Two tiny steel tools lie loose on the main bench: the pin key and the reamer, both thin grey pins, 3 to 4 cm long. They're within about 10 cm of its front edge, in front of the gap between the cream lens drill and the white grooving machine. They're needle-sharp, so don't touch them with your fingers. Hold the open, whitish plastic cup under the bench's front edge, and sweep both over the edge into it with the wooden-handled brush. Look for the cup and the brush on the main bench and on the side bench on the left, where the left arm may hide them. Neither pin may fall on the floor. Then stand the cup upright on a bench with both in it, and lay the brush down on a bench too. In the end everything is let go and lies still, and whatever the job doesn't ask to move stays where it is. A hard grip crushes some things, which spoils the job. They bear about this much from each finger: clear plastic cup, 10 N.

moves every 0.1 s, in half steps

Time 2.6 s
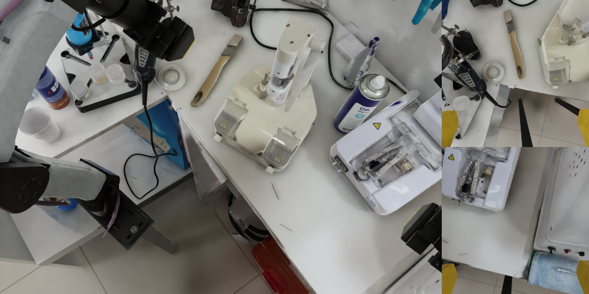C571 R583632257531588536577499436095 L479631344531589534576499435095

R477514513502498499495 L472510494500494500500
R454528525503496498495 L445522488500488500500
R434540534505494497500 L423530481500482500500
R452522525507498496500 L443516482502488499500
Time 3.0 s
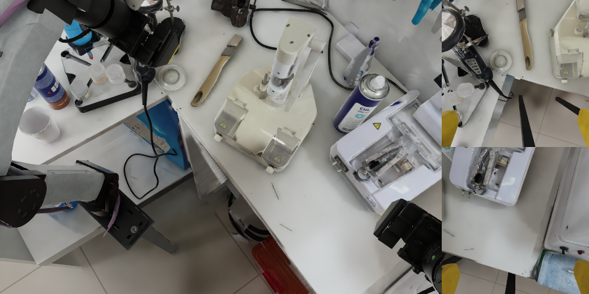C571 R574638261527589537581500441090 L470635343526589536581499442095

R460518526510502493495 L449514483503492498500
R459522532510504493495 L445520486503492498500
R443536537508500495500 L430532481501488497500
R458522527508502495500 L451520484501494497500
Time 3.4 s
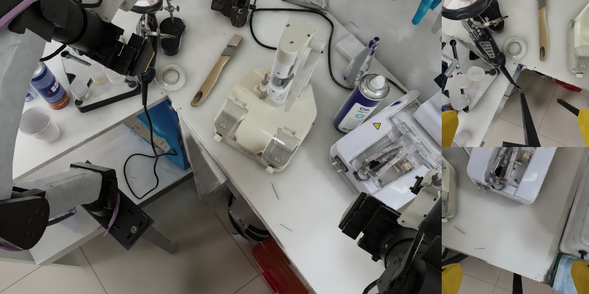C571 R565643266526588541584500445086 L459639340522589539587500451095

R465518527510506493495 L454518485502496496500
R463522531510506493495 L450522485502496496500
R446532538510502493500 L434532479501492497500
R461522528508504495500 L455520482
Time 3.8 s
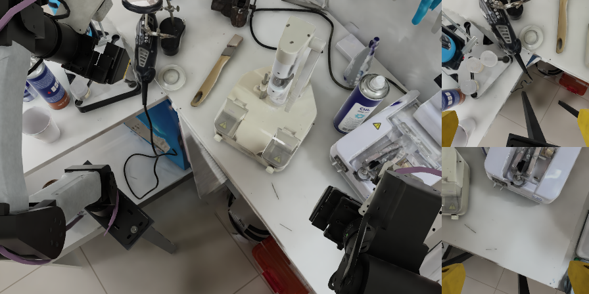C571 R555649271526586543586500449081 L448643338518590541591500459095

R465520527510508493495 L460518483505500497500
R463520531513508494495 L457522482504500495500
R448532537513504494500 L442530478504494495500
R464520529511504495500 L463520484505500497500
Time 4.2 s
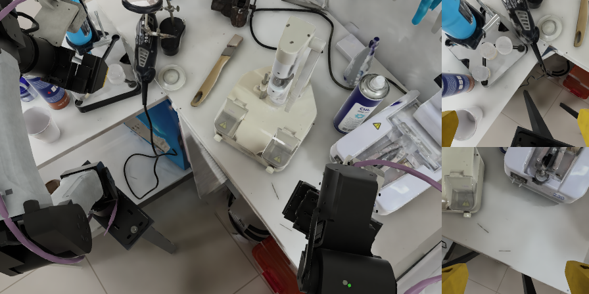C571 R546655275526585545588499452076 L437648335514590542594501467095

R465518530513506494495 L467520483507502496500
R463520534513506494495 L463522484511502495500
R447534539512504492500 L448528479510496493500
R463526531508506495500 L468520488511502495500
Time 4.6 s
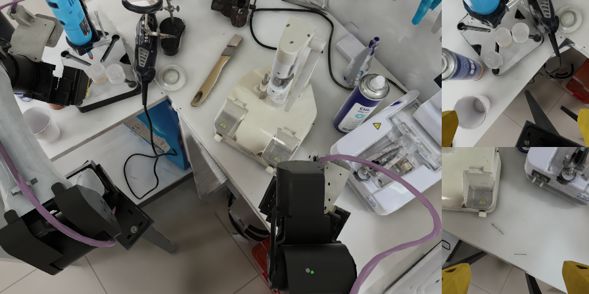C571 R537660280526583549589499455072 L428652331511589545597501475095

R465524535511508495495 L472518490514506496500
R462524537513506494495 L467520490516504495500
R448534541513504494500 L455526482516498495500
R460526533509504496500 L470516491514502496500
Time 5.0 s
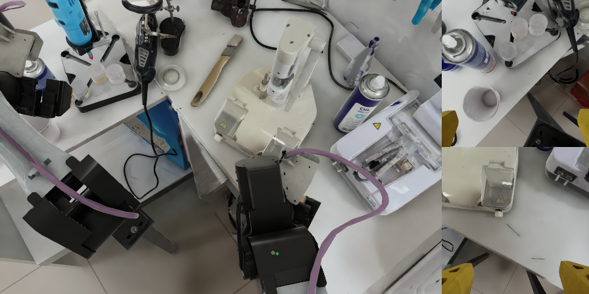C571 R529666285526582551590499457067 L420656328509587549598501481095

R463522539511506495495 L471518493516504495500
R459518543514506496495 L466520491517502493500
R446528549513502494500 L454528485519496492500
R462522537509504496500 L471518493517502493500
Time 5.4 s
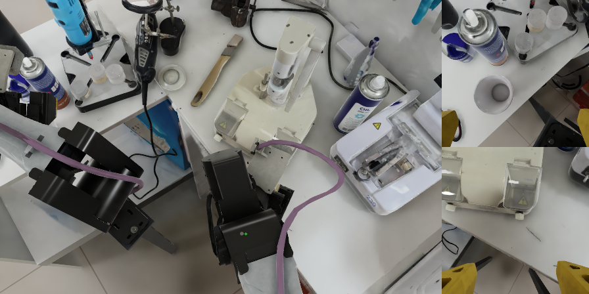C571 R520671291525580554591499459063 L411661324507585552599500486095

R465516542511506495495 L476518496518504495500
R462512548511506495495 L475518495522502497500
R447516561511504495500 L463528488523494495500
R461502550512504497500 L477518494518498495500
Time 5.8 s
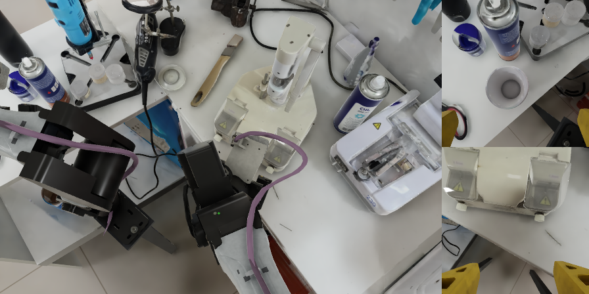C571 R513677296527580554592497460058 L404665321505582557600500491095

R461490557515506497500 L483518499521500496500
R460486562515508497500 L489520498525498498500
R448492577515506497500 L486532493527492494500
R462496556512506497500 L493520500524496496500
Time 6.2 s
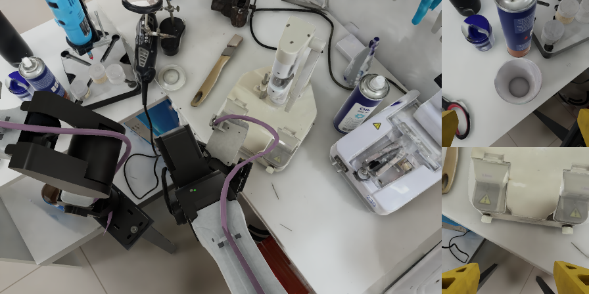C571 R505678305527578557591498460058 L401671318503578562600500496095

R467494555511506495491 L498518504525496498500
R464490562511508495491 L502522503529494500500
R452490577511508495495 L503532498532490498500
R464494555508506497500 L504520502528494499500
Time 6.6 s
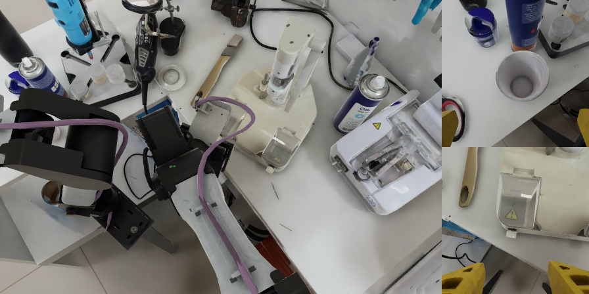C571 R498679315527576559591499459049 L400677316499573568600500502095

R467498552507506496495 L506518506530494502500
R468498557506508494495 L510522505533494503500
R456500572507508493500 L519534500535490499500
R470502549505506492500 L515518505529494500500
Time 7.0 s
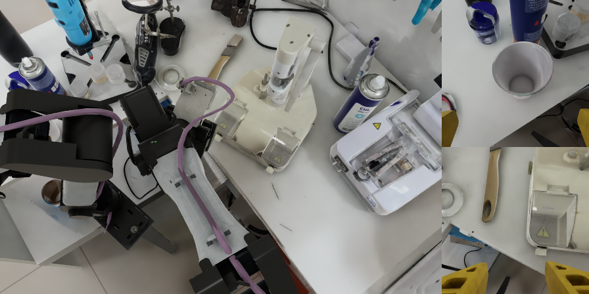C571 R491680326528574561591501458045 L401683314495566575600499507095

R482506545502506492500 L512520504531494504500
R490506554502508492500 L512524504535490506500
R487506568505508492500 L517532501537488502500
R499514572503508491500 L513514506528494503500
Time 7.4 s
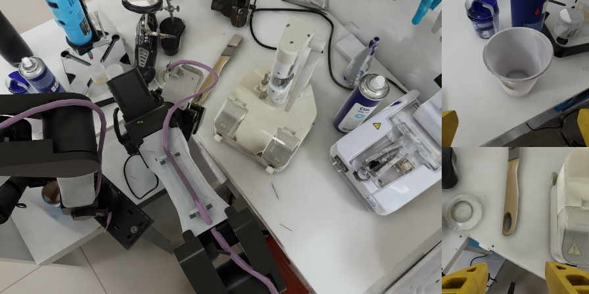C571 R485681336528573563590502457045 L404691312491558581599497513095

R514520572502508489500 L502492511522498507500
R525516567502510489500 L499480513517500508500
R542518571502510489500 L503482512516498502500
R549518568501508487500 L505484511514498500500
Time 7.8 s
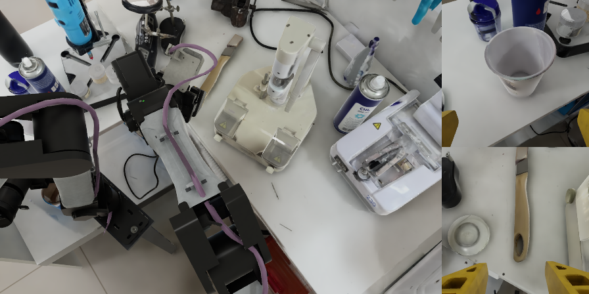C571 R486684346530571563589503455045 L403691312490556582599501512095

R549518568501508487500 L507484510513498498500
R541514548501506487500 L508486509512498497500
R535514539500504488500 L510490508508498495500
R530512531500504488500 L509494506506498494500
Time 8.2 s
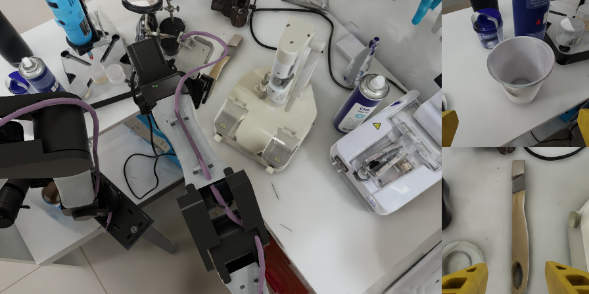C571 R491687356533570564588502453045 L403689313488552585599501513095

R529508536502504492500 L508498505504500495500
R532510531501504490500 L504498502
R531512525499504491500
R526510521499504491500
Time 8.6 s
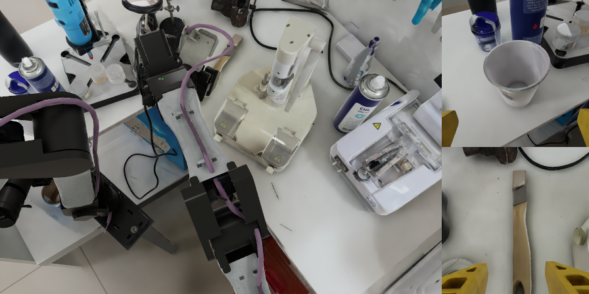C571 R493688361534568565588502452045 L404689314489551586599499513095

R522508519499504491500
R520510516497504492500
R523510516497504492500
R525512512497504492500
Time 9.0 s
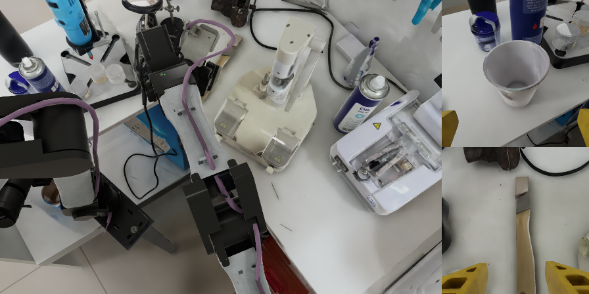C571 R494688364534567565588502452045 L404689314489551586599499513095

R523512506497504492500
R520512501497504492500
R516510502497504492500
R513510501497504492500
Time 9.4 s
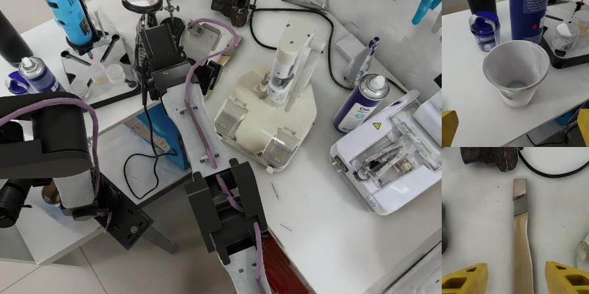C571 R495688364535567565587502452045 L404689314489551586599499513095

R514510500497504492500
R514508500497504492500
R513506498497504495500
R512502500
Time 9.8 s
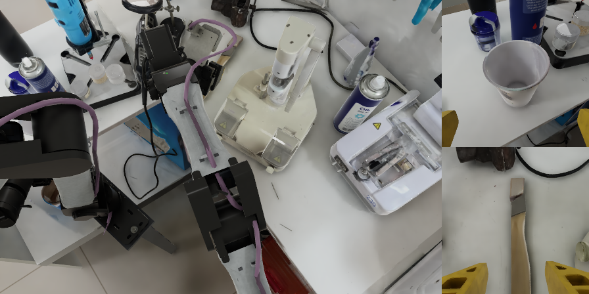C571 R496689364537567564587499451045 L404689314489551586599499513095

R507500500
R504500499
hold
hold
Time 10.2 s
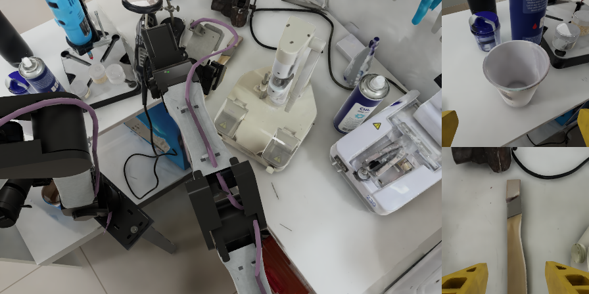C571 R497689364538567563587498450045 L404689314489551586599499513095

hold
R507516517503498498500 L494522513503506501500
R514532536508498497500 L493544529510510501500
R522544552511498495500 L491558542514514503500
R525544560514498496500 L491558544518510505500
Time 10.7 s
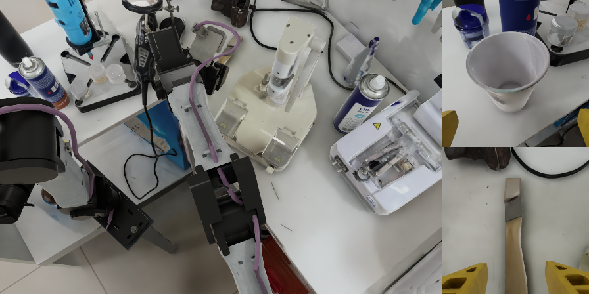C571 R499694367539567564587497450045 L405694317496549587600495507095

R516520547514498496500 L482534531514504510500
R509508542515496497500 L478522529514500510500
R502500539516496499500 L479514530514500510500
R497496535514496500500 L490512528513500506500
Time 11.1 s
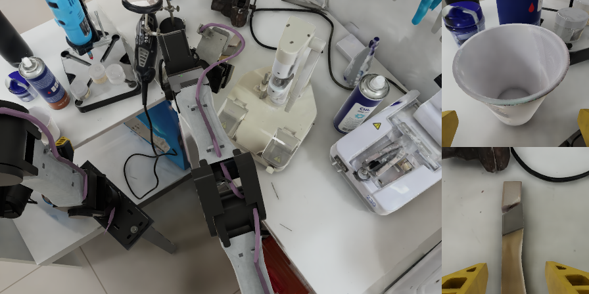C571 R502701373540563566587496451045 L403701322499545589600498502095

R501506528510498501500 L494508528513498501500
R503512522507498500500 L493504526511498502500
R503512519508498502500 L497504528513498501500
R501504516508498502500 L497502521510498501500
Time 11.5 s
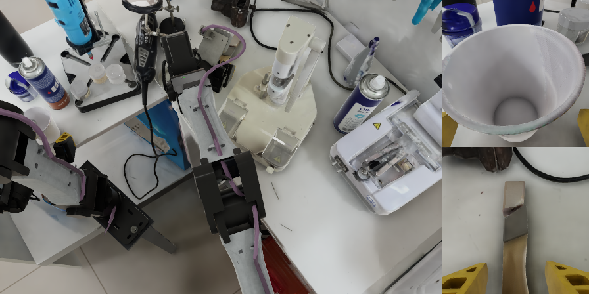C571 R503704375540562567587497451045 L403703326500542591600499501095

R500502514507498503500 L495500518509496499500
R498510511 L495498518510498501500
R499518510 L499500520509498499500
R498520511 L501502521511498498500
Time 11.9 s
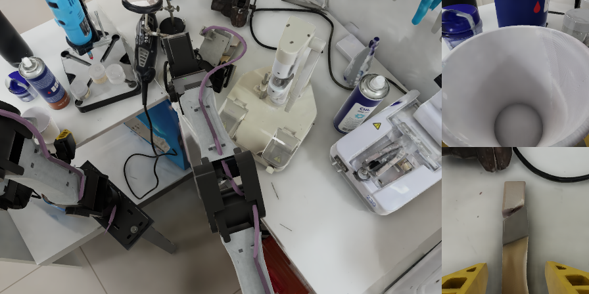C571 R503706376540562567587497451045 L402704328499541591600499501095

R498512511 L500498519509498499500
R496502512507498503500 L499496513509498499500
R494492513507498503500 L498492508507498500500
R495492510507498503500 L501494504507498500500
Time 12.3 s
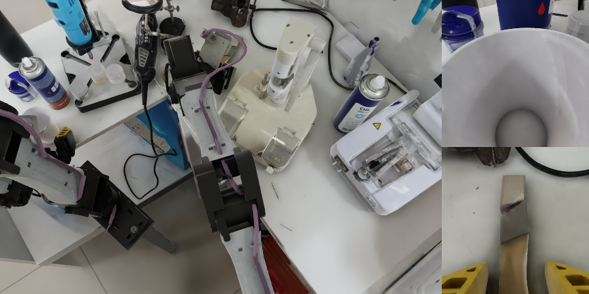C571 R504708376541562567587496451045 L401704330499540592600499502095

R495492510507498503500 L505494504506500498500
R497494509 L508494505506500498500
R497496507 L508494505506500498500
R498498504 L507496503
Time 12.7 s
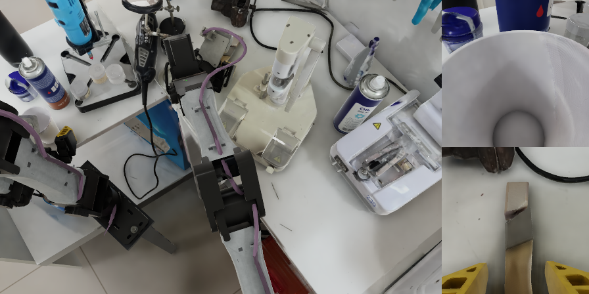C571 R503707377540560569587499451045 L402704330499539592600498502095

L502496503
R499504498
R498504497
hold
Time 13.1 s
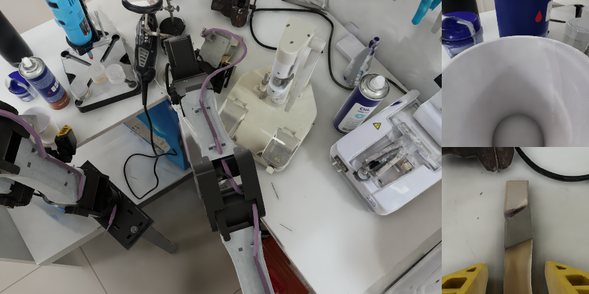C571 R503708377540560569587498451045 L402703330499537593600498502095

R497496499
R497492502
R498492501
R498492501
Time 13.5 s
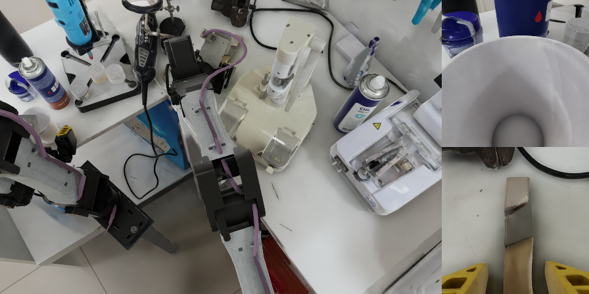C571 R503708377539561569587498451045 L402703330499537593600498502095

R498492501
R498492501
R498492501
R498492501
R498492501
R498492501
R498492501
R498492501
R500492500
R500492500
R498492501500500500460 L500502500500500500465
R500494500500500500460 L500502500498500501465
R498492501500500500477 L500500500498500501480
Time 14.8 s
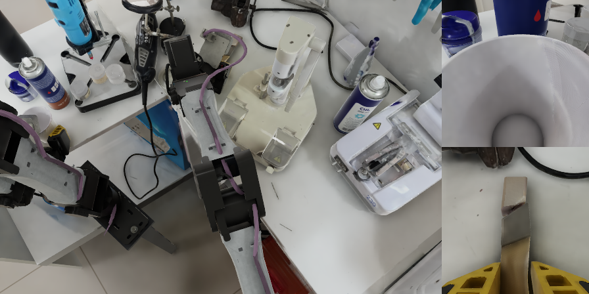C571 R503708377539561569587498452023 L403704330499537593600498502060

R499494503500500500478 L499500498
R499494503500500500478
R499496503500500500478
R500506500 L496500498
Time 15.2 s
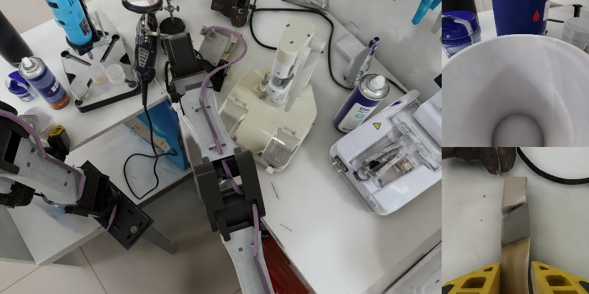C571 R503706377539560569587499452023 L403704331499537593600498502060

R501510497 L496498498
R501508497 L497498499
R502510499
R502510499
